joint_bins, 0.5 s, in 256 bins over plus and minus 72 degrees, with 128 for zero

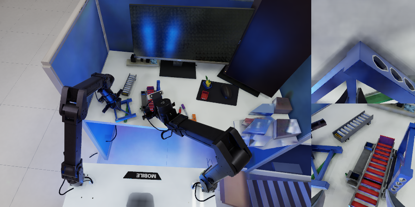R joints 42 86 48 10 10 7, 346 -30 159, 75 43 -51, 49 -87 -1, 60. L joints -10 128 97 -59 22 -68, 404 171 18, -10 -35 -93, 87 -49 9, 7. Camera -171 -44 946, 56 0 -83, 4 -100 3

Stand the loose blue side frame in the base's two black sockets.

128 128 128 128 128 128 175 128 125 132 121 128 127 0
